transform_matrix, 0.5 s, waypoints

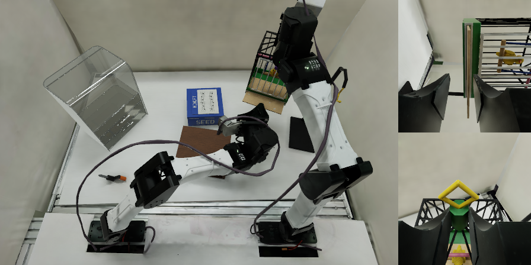R 500 -264 470, 92 -38 -9, -38 -92 -2, 22. L 373 -195 252, 100 2 -7, 7 -5 100, 33. Camera -80 2 882, 50 1 -87, 1 -100 -1
right matrix: 0.082 -0.380 0.921 0.500 -0.050 -0.925 -0.377 -0.264 0.995 -0.015 -0.095 0.470; gripper: 0.022
left matrix: -0.018 0.075 0.997 0.373 0.998 -0.051 0.022 -0.195 0.052 0.996 -0.073 0.252; gripper: 0.033

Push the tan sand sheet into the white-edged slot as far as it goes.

right matrix: 0.084 -0.381 0.921 0.500 -0.049 -0.925 -0.378 -0.264 0.995 -0.014 -0.096 0.470; gripper: 0.000
left matrix: -0.026 0.068 0.997 0.371 0.999 -0.038 0.029 -0.193 0.040 0.997 -0.067 0.262; gripper: 0.034
